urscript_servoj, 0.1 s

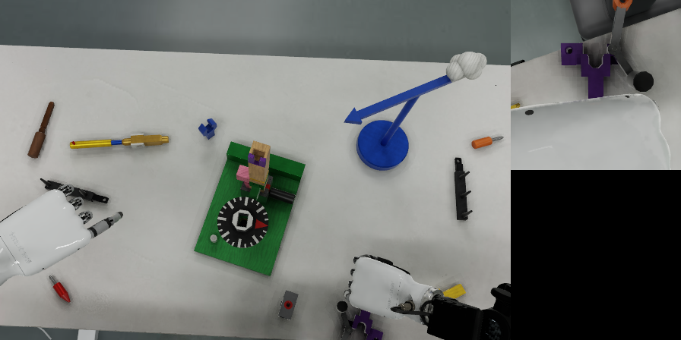R joints 58 -57 -3 112 -144 1 12, 268 -186 16, -19 -4 -98, 29 95 -10, 15, tips -42 133 182, -43 172 195, -48 131 147, -67 136 137, -87 143 129. L joints -52 95 -15 -118 113 27 -20, 317 244 226, 23 -27 -93, 49 -80 35, 90, tips 16 84 192, 13 196 195, 28 130 154, 49 134 148, 71 139 144. Camera 195 9 956, 30 2 -96, 6 -100 0
servoj([1.0180, -0.9869, -0.0438, 1.9542, -2.5133, 0.0230, 0.2123]) # right
rq_move(214) # right
set_thumb([-0.042, 0.133, 0.182]) # right
set_index([-0.043, 0.172, 0.195]) # right
set_middle([-0.048, 0.131, 0.147]) # right
set_ring([-0.067, 0.136, 0.137]) # right
set_little([-0.087, 0.143, 0.129]) # right
servoj([-0.9096, 1.6579, -0.2591, -2.0543, 1.9795, 0.4764, -0.3412]) # left
rq_move(27) # left
set_thumb([0.016, 0.084, 0.192]) # left
set_index([0.013, 0.196, 0.195]) # left
set_middle([0.028, 0.130, 0.154]) # left
set_ring([0.049, 0.134, 0.148]) # left
set_little([0.071, 0.139, 0.144]) # left

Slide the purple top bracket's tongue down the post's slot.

servoj([1.0523, -1.0226, -0.0221, 1.9906, -2.4829, 0.0431, 0.2375]) # right
rq_move(255) # right
rq_move(14) # left
set_thumb([0.016, 0.084, 0.193]) # left
